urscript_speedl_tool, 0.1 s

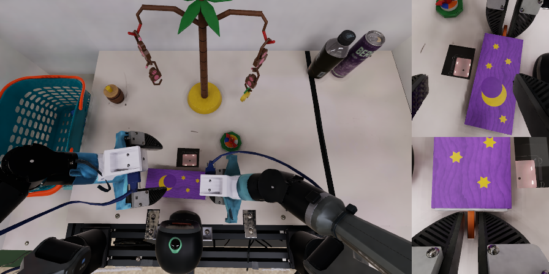R 15 568 12, -49 87 1, 4 1 100, 15. L -123 472 55, 63 77 8, 13 0 -99, 93. Camera 583, -1 96 28, 100 1 0

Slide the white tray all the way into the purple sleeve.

speedl(in_tool([0.039, -0.002, 0.018, 0.00, 0.00, 0.00]), a=5) # right
rq_move(218) # right
speedl(in_tool([0.000, 0.000, 0.000, 0.00, 0.00, 0.00]), a=5) # left
rq_move(0) # left
